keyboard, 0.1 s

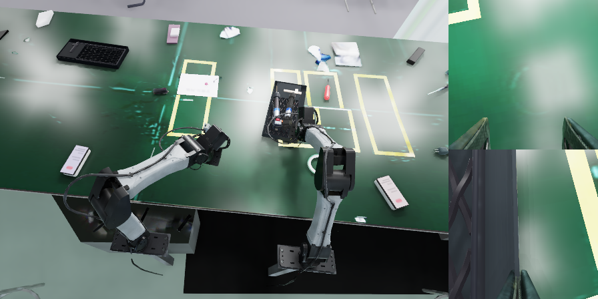R 379 936 646, 21 82 53, 96 -7 -27, 3. L -33 811 461, 13 85 50, 96 1 -26, 50. Camera 973, 2 86 51, 100 -3 0

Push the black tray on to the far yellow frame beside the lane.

R> d7 f1 w8 q1 x3
